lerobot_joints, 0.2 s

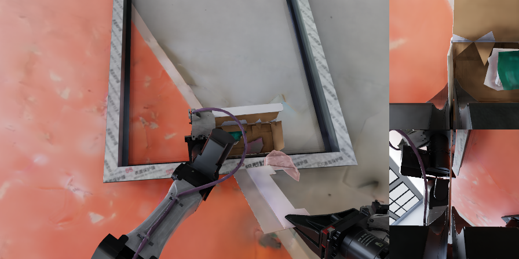R joints -16 63 66 -60 -37 69, 261 -170 271, 60 46 -66, -70 -11 -71, 2. L joints -33 124 85 -8 -27 -28, 481 -3 45, 76 5 -65, 9 -100 3, 2. Camera 222 16 810, 38 0 -93, 0 -100 0
{"right_j1.pos": -15.7, "right_j2.pos": 62.7, "right_j3.pos": 66.4, "right_j4.pos": -59.5, "right_j5.pos": -37.1, "right_j6.pos": 68.6, "right_grip.pos": 2, "left_j1.pos": -32.7, "left_j2.pos": 123.7, "left_j3.pos": 84.7, "left_j4.pos": -7.7, "left_j5.pos": -27.1, "left_j6.pos": -27.6, "left_grip.pos": 2}

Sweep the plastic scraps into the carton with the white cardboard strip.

{"right_j1.pos": -20.2, "right_j2.pos": 58.7, "right_j3.pos": 62.7, "right_j4.pos": -64.4, "right_j5.pos": -40.0, "right_j6.pos": 62.6, "right_grip.pos": 0, "left_j1.pos": -32.7, "left_j2.pos": 123.7, "left_j3.pos": 84.7, "left_j4.pos": -7.7, "left_j5.pos": -27.0, "left_j6.pos": -27.6, "left_grip.pos": 1}
